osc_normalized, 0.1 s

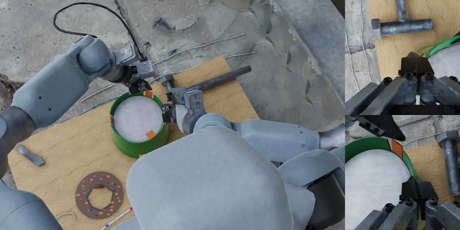R 437 -119 282, 67 17 -72, -3 -97 -26, 3. L 499 -108 292, -9 -45 -89, -98 18 1, 0. Camera -29 67 1481, 33 -16 -93, -43 -90 0

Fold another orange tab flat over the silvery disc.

[0.000, 0.000, 0.000, 0.000, 0.000, 0.000, 1.00, -0.032, 0.028, -0.001, 0.000, 0.000, 0.000, 1.00]
